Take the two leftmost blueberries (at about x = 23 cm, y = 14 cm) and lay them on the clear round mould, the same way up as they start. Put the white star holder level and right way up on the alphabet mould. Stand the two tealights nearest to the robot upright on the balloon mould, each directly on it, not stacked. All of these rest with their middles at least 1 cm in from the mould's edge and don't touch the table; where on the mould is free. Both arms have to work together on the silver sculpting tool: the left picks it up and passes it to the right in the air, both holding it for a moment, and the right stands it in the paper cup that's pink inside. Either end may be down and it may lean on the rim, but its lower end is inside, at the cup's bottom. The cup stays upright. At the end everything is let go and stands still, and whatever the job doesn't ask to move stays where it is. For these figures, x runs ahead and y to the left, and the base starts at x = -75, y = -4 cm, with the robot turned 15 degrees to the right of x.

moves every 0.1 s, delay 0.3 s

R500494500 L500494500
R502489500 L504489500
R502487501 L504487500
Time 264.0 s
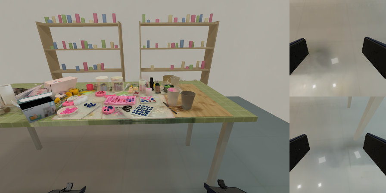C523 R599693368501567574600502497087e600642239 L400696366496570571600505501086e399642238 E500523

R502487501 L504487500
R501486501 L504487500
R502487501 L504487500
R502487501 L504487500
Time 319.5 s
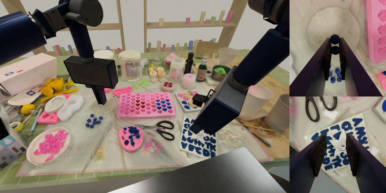C542 R535580311485598513563499578029e617494308 L453588345500600500597500476010e415525288 E484542

hold
L500506500
L500511500
L500509500
L500505501
L500502501501500500517
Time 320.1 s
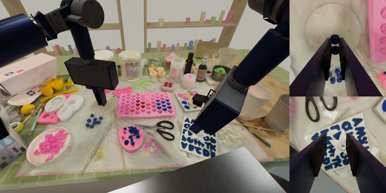C542 R535580311485598513563499578029e617494308 L453589344500600499597500476010e415525288 E484542

L500501500501500500517
L500500500500500500506
hold
hold
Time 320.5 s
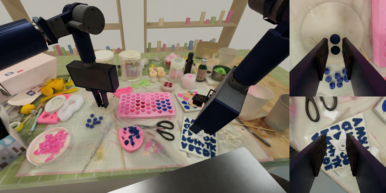C542 R535580311485598513563499578029e617494308 L453592344500600499597500476024e413526288 E484542

hold
L500494500
L500488500
L500491500
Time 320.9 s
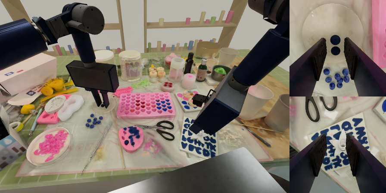C542 R535580311485598513563499578029e617494308 L454591345500600500597500476026e413526288 E484542

L502493496
L505492492
L506491490
L505491491
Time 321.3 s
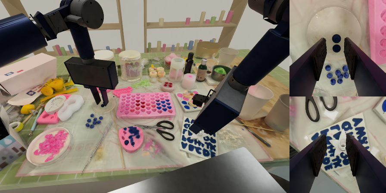C542 R535580311485598513563499578029e617494308 L453588345500600500597500476026e415525288 E484542

L505491491
L504494494
L501497498
hold
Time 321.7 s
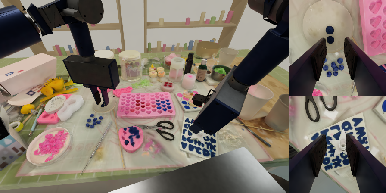C542 R535580311485598513563499578029e617494308 L456585341499600500597501476026e414522287 E484542

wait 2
L502501497e498500500
L505502488499500500500e493498499
L509502477498500500500e487496499
L511500469e483496498
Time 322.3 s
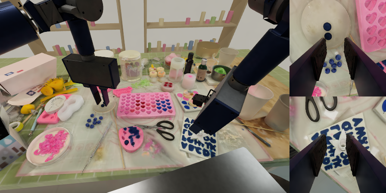C542 R535580311485598513563499578029e617494308 L456584340499600500597500476026e413521286 E484542

L510499464e479495497
L508499462e480495497
L506497465501500500500e481496497
L503497473502500500500e485497497
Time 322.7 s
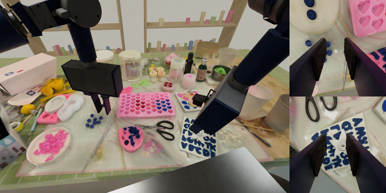C542 R535580311485598513563499578029e617494308 L460584328499600497597500477026e408520286 E484542

L501498484e490498498
L500499495e496500499
hold
hold
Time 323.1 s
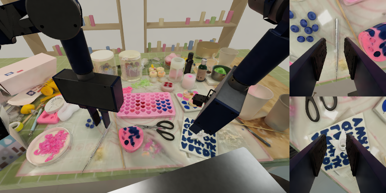C542 R535580311485598513563499578029e617494308 L462584315499600499597501477026e401518285 E484542

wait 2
L500506500
L501512500
L501514500
L500514501
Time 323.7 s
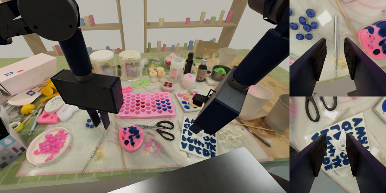C542 R535580311485598513563499578029e617494308 L462583314499600499597501476026e401518284 E484542

L500514501
L501508500
L500507500
L500510500
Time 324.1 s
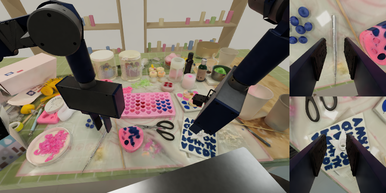C542 R535580311485598513563499578029e617494308 L463589314499600500597500476026e400520285 E484542

L500509500
L500505500
L500504500
L500502500500499500473
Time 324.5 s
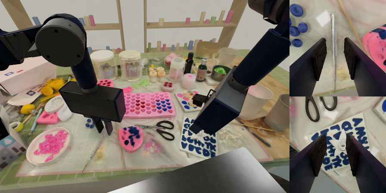C542 R535580311485598513563499578029e617494308 L463592314499600500597500476026e399522286 E484542

L500501500500499500473
L500500500500500500494
L500500500500500500494
L500501500500500500494
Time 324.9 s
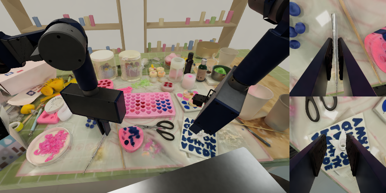C542 R535580311485598513563499578029e617494308 L463594314499600500597500477007e399523286 E484542

L500494500
L500488500
L501487500
L500486500
L500485500
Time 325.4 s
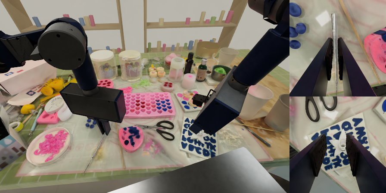C542 R535580311485598513563499578029e617494308 L463593315500600500597500478006e399522286 E484542

L500488500
L500494500
hold
hold
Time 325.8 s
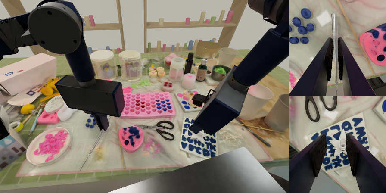C542 R535580311485598513563499578029e617494308 L463587315499600500598501478006e400520285 E484542

hold
R490492503501497502500e496499501
R463471509503490507500e487495503
R434446512506483512500e475491503
R419428508508479516500e468489503
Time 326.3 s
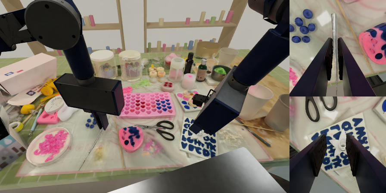C542 R535579311484598513562499578029e616494308 L463586315499600500597501478006e400519285 E484542

R419423501508477517500e467490502
R434432496507481515500e471492501
R459456495505488509500e481495501
R485483497502495503500e492498500
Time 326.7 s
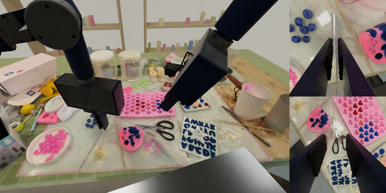C542 R507555315462591515539501592029e607490309 L463586315499600500597501478006e400519285 E484542

R497497499
hold
hold
hold
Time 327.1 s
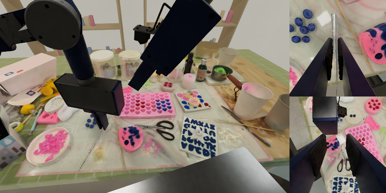C542 R492539313449585513524499597029e600488309 L463586315499600500597501478006e400519285 E484542

L500500500500499499494e499500500
L501498500499494499494e499499499
L503495499498488498494e501497499
L505492499497484497494e500495498
L506490500496480496494e500494497
L508487500496475495494e500493496
L509485500495472495494e500492496
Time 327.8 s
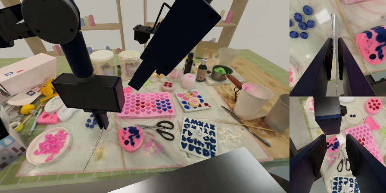C542 R492539313449585513524499597029e600488309 L464584314502600498599498489006e400518284 E484542

L510483500494471495494e501491495
L511481500493470494494e500491495
L512478501493469494494e500491495
L512477502492469494494e501491495
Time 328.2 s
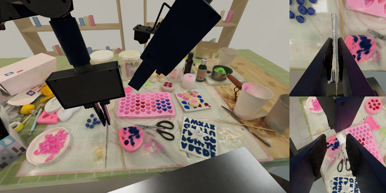C542 R492539313449585513524499597029e600488309 L467578314510599493596492528006e401515283 E484542

L513477502491470494494e501491494
L513477503491472494494e501492495
L512476503492474494494e501492495
L511478503492477495494e500493495
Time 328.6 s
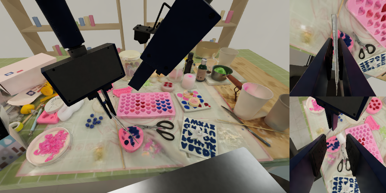C542 R492539313449585513524499597029e600488309 L473569315523597489571491570006e401511281 E484542

L509480503493481495494e501494496
L507483502494485496494e499495496
L506487501495488497494e500496497
L503493501498493498494e499498498
